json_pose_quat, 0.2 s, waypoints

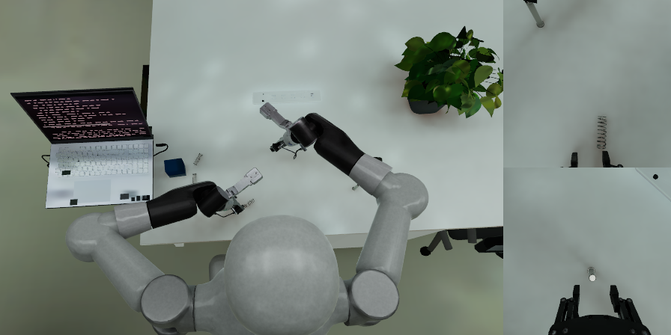R 549 -83 94, 27 22 -94, 65 -76 1, 44. L 335 79 48, 20 -27 -94, -81 -59 0, 36. Camera 51 46 1277, 32 -2 -95, -4 -100 1
{"right": {"position": [0.549, -0.083, 0.094], "rotation": [0.056, -0.922, -0.344, -0.167], "gripper": 0.044}, "left": {"position": [0.335, 0.079, 0.048], "rotation": [0.077, 0.879, -0.445, 0.154], "gripper": 0.036}}

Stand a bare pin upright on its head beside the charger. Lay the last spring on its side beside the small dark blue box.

{"right": {"position": [0.548, -0.082, 0.093], "rotation": [0.061, -0.922, -0.346, -0.164]}, "left": {"position": [0.331, 0.066, 0.045], "rotation": [0.084, 0.864, -0.473, 0.150]}}
